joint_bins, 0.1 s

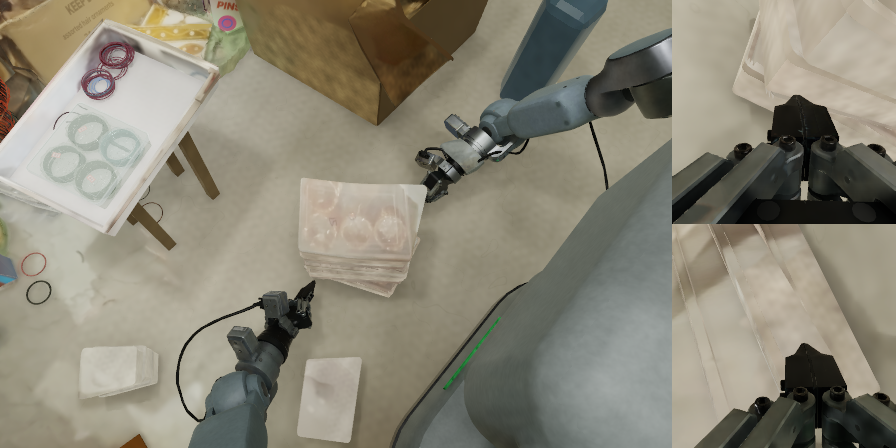R joints -41 50 -46 38 92 -38 -65, 307 -181 60, 13 92 -36, -22 -33 -92, 0. L joints 31 -48 65 -60 -74 -16 37, 353 70 64, 23 -85 -47, -72 -47 51, 0. Camera 159 215 1064, 23 -26 -94, -75 -66 0

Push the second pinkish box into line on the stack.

130 124 119 134 136 132 131 0 127 127 128 128 128 129 128 0
